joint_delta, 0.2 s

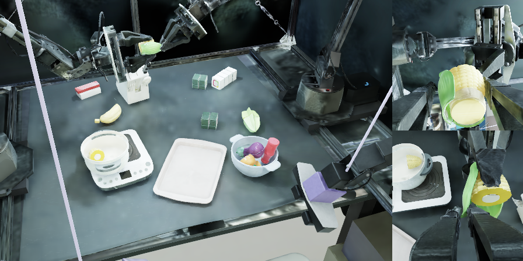R joints -21 -11 26 47 27 -52, 87 -13 254, -6 84 -55, 100 2 -7, 4. L joints 24 2 49 23 -60 -103, 112 17 246, 6 -99 10, -1 10 99, 40. Camera -857 203 744, 74 -24 -62, -31 -95 0

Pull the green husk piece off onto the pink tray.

R514487510483494524496 L500500500500500500460
